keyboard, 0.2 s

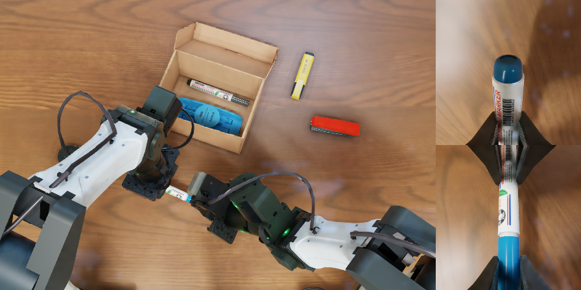R -12 869 179, -71 63 32, 41 0 91, 15. L -87 866 213, 11 99 -10, 42 4 91, 14. Camera 914, 3 95 32, 100 -3 0

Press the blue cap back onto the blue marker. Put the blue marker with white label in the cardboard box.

R> x15 L> a1 x14
